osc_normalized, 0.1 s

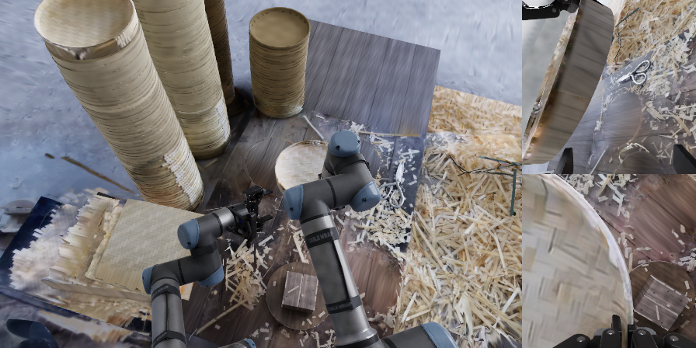R 576 21 405, 0 -1 -100, -76 -64 1, 7. L 543 192 348, 75 -55 -37, -55 -21 -81, 88. Camera -38 14 1502, 50 18 -85, 35 -94 0

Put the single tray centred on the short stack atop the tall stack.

[0.000, 0.000, 0.000, 0.000, 0.000, 0.000, 1.00, -0.005, -0.011, 0.046, 0.074, -0.096, -0.026, -1.00]
